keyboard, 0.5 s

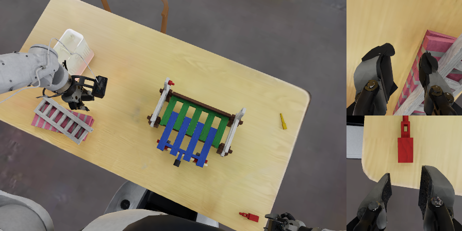R 315 870 -157, -57 81 16, 29 1 96, 32. L -318 853 249, 20 97 -17, -4 -16 -99, 26. Camera 920, 0 97 24, 100 0 0

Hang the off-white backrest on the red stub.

R> x1 L> a50 r10 s2 i6 e17 j5
